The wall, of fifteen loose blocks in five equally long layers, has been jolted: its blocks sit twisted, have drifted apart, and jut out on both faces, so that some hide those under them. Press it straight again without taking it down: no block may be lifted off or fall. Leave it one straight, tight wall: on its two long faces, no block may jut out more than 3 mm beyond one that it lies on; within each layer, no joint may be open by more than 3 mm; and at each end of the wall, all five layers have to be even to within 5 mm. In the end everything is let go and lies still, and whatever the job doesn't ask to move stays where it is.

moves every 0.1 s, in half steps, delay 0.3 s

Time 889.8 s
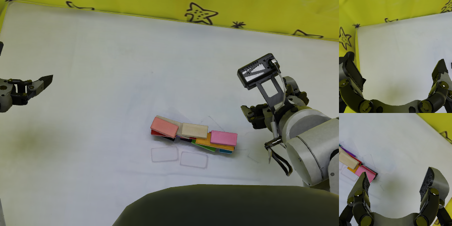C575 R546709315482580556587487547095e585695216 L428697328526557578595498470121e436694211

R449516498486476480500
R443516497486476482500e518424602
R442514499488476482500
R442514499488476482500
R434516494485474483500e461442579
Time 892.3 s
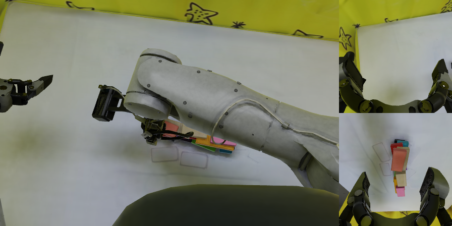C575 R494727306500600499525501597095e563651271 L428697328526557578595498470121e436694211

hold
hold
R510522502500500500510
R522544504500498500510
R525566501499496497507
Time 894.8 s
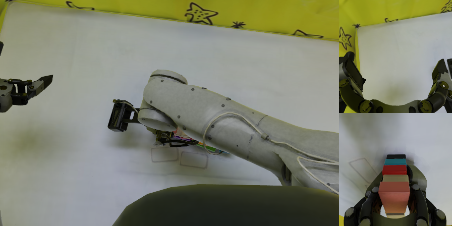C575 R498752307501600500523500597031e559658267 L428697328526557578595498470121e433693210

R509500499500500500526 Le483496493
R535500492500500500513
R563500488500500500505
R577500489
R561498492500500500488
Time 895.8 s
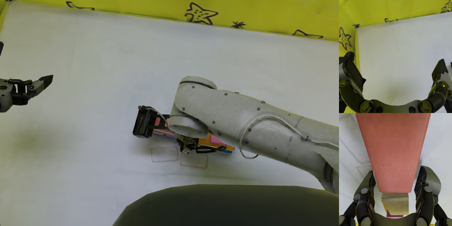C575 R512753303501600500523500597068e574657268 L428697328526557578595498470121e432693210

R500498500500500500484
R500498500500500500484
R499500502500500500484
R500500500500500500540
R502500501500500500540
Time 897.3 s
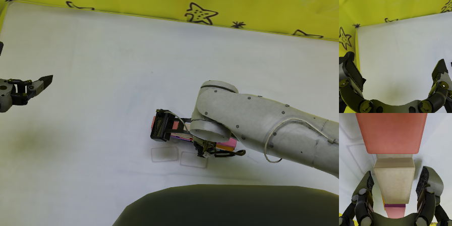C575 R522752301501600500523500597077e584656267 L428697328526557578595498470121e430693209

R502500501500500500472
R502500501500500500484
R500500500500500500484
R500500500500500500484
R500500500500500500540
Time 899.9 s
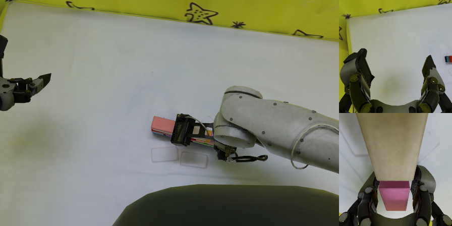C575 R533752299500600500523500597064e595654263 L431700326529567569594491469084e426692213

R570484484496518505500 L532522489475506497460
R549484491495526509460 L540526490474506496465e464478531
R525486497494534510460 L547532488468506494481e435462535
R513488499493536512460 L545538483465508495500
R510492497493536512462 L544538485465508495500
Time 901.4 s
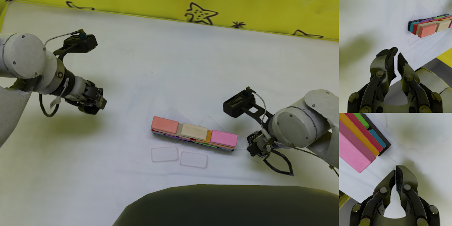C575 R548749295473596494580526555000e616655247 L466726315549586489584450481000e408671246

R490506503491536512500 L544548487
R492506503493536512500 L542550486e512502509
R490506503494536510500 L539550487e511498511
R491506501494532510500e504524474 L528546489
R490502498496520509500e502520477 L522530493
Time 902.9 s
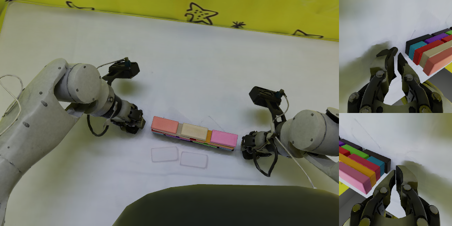C575 R543752296454588507588547493000e619664236 L485751309549586488584450482000e416673251

R496500499496512505500 L507506498
L504502500
hold
hold
hold
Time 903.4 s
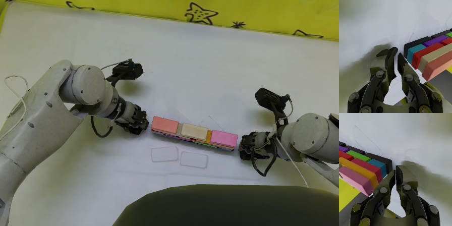C575 R542752296451586510584550480000e619666234 L487752309549586488584450482000e418674251

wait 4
R495500502 L504500500
R490500503 L511500498
R486500503 L512500496
R486500503 L512500496
R485500505 L512500496
R488500504 L513500494
R490500505 L512500496
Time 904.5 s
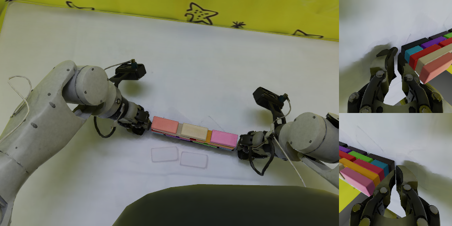C575 R540752297451586510584550480000e618666234 L489752309549586488584450482000e419674251

R490500505 L510500495
R490500505 L508500497
R492500503 L508500497
R494500504 L508500497
R494500504 L508500497
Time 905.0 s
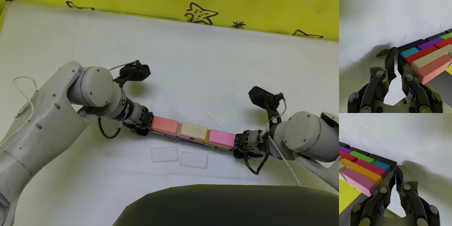C575 R538752297451586510584550480000e617667235 L491752308549586488584450482000e420675252

R492500503 L506500496
R493500502 L508500497e496494505
R493500502 L508500497e498494506
R500500500
hold
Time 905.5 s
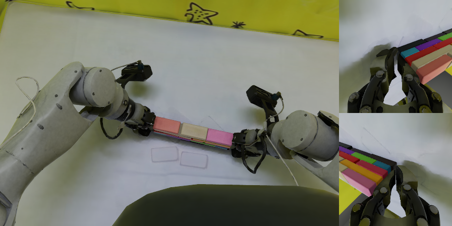C575 R537752298451586511584550480000e616667236 L493752308549586488584449482000e420675252

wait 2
R505500498 L493500502
R512500496 L486500503
R526494493 L474492507
R533486491 L464484510
R535462492 L463462512
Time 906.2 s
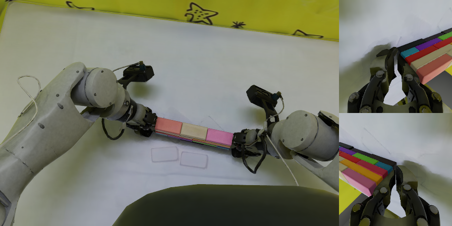C575 R537752298451586511584551481000e617667235 L493752308549586487584449481000e419674252

R534442494 L466444510
R530426499501502498540 L470428512502500501540
R528422500501502498540 L474422511502500501540
R519430501502500501540 L482432508503500499540
R516446502502500501540 L484448507503500499540
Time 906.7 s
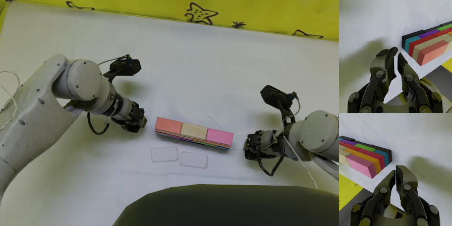C575 R545744295451586510584550480005e623662232 L485744309549586487584449482004e414671252

R508474501500500500540 L490474503500500500540e483480506
R504490501500500500529e500504494 L497490503500500500530e491486507
R502498501500500500513 L496502500499500502514
hold
hold
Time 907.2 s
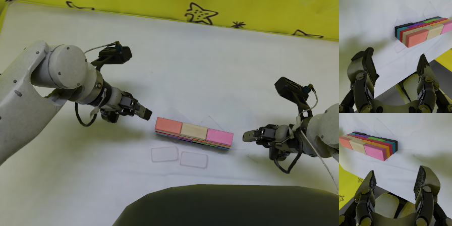C575 R548732295451586510584550480076e627656229 L482731310550586488584449481076e408666252

hold
hold
hold
hold
hold
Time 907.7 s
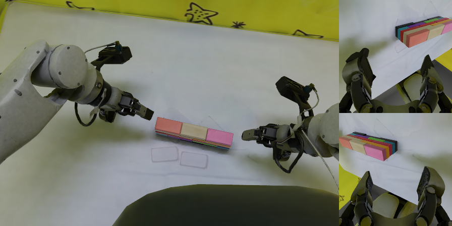C575 R548731295451586511584550480084e627656229 L482731310549586487584449481084e407665253

hold
hold
hold
hold
hold
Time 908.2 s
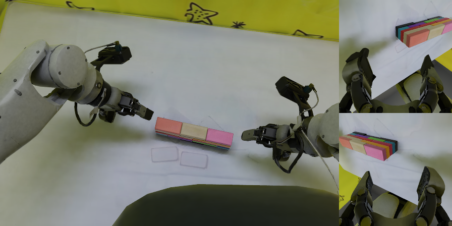C575 R548731295451586510584550480084e627657229 L482731310549586487584449482084e407665253

hold
hold
hold
hold
hold
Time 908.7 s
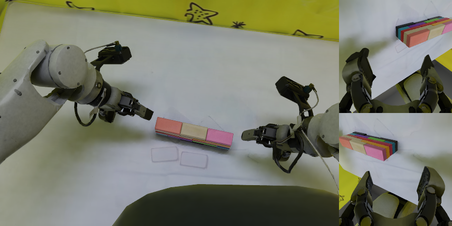C575 R548731295451586510584550480084e627657229 L482731310549586487584449482084e407665253

done
